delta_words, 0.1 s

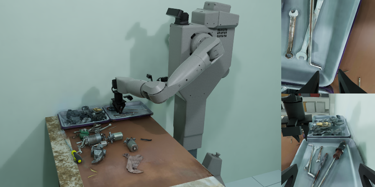R 1 706 1998, -91 21 -36, -36 0 93, 89. L -151 801 1821, 1 100 1, 54 0 -84, 27. Camera 868, 0 34 94, 100 0 0

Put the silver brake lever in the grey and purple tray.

R right 0 tipaway 0 L left 17 up 2 near 26 tipnear 1 ccw 4 tipleft 1 open 1
